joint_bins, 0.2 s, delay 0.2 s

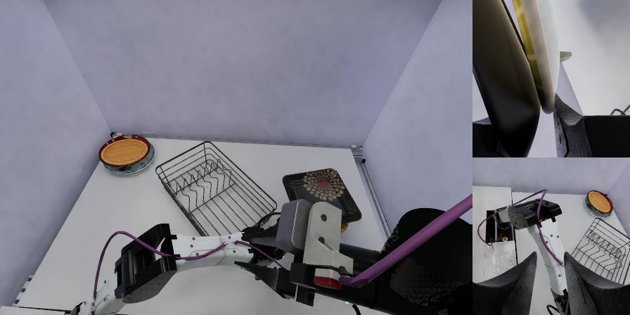R joints 80 54 97 -52 4 -13, 61 -71 468, 24 96 -16, 95 -21 23, 30. L joints -68 132 100 7 -25 91, 339 -234 139, 71 -59 -38, -16 39 -91, 22. Camera -71 -63 800, 68 3 -74, 6 -100 1

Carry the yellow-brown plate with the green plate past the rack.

128 128 128 128 128 128 82 128 140 122 141 128 128 0
